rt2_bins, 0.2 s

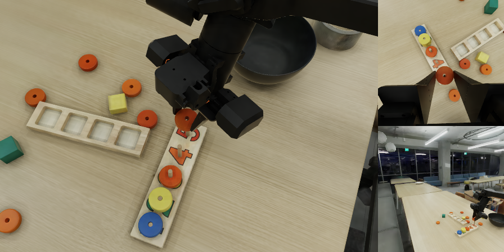R 483 -115 87, 29 31 -90, 73 -68 0, 33. Camera 456 129 549, 4 -44 -89, -100 -9 -1

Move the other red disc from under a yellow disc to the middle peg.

0 130 136 127 128 128 132 175
